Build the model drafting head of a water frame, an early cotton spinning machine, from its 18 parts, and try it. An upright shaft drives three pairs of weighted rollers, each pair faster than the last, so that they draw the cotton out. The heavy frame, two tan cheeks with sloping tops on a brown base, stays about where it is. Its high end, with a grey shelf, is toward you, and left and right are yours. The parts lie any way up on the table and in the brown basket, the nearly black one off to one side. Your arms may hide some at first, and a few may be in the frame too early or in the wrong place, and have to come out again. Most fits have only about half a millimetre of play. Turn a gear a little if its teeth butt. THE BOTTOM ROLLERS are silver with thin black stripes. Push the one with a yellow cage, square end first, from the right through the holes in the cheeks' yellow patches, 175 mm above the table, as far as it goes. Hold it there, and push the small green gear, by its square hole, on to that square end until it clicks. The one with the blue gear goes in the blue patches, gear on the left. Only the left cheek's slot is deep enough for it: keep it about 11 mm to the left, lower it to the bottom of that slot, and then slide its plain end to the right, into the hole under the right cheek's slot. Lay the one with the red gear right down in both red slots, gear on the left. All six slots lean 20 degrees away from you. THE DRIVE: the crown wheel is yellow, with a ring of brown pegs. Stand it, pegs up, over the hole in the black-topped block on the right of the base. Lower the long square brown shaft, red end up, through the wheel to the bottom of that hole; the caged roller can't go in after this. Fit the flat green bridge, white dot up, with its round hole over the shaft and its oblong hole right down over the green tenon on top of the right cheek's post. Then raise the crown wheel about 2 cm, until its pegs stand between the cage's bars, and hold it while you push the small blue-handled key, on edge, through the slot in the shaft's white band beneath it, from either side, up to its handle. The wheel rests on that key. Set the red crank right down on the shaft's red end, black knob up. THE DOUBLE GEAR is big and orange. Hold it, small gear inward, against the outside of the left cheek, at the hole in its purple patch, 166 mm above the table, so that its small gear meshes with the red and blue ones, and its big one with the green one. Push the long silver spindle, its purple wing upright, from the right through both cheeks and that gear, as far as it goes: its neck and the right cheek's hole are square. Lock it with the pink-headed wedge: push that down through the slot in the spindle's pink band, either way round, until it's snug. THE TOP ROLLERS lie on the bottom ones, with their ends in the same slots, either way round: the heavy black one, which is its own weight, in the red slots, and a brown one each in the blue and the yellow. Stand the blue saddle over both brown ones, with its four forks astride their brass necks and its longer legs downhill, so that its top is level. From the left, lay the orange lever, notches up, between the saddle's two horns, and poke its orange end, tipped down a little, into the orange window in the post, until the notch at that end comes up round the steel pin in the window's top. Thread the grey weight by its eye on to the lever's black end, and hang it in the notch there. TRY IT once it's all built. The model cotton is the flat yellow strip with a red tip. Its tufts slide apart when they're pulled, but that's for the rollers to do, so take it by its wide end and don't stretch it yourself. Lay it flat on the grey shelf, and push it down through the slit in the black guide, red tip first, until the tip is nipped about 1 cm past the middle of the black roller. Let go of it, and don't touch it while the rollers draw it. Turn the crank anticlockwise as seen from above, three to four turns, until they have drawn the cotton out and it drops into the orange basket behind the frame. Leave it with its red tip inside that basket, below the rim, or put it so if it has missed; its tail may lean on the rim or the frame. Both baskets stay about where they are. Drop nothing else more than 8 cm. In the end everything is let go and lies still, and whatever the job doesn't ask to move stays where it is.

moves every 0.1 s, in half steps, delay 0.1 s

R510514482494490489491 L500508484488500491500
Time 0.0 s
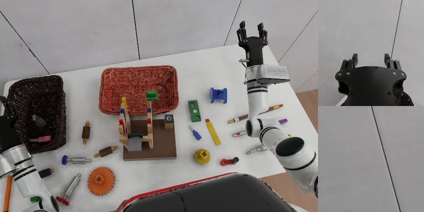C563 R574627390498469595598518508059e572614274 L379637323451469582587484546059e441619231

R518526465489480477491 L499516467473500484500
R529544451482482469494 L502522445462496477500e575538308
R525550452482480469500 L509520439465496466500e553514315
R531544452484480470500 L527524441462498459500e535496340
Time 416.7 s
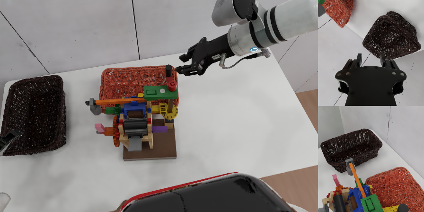C563 R512605332436574521530499595030e599577293 L406632295502570572430552451041e409591185

hold
hold
hold
hold
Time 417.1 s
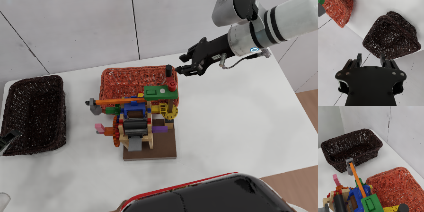C563 R512605332436574521530499595030e600577293 L406632295502570572430552451041e409591185

hold
hold
hold
hold
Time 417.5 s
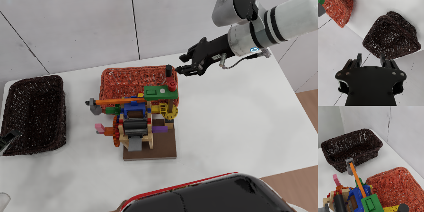C563 R512605332436574521530499595030e600577293 L406632295502570572430552451042e409591185

done
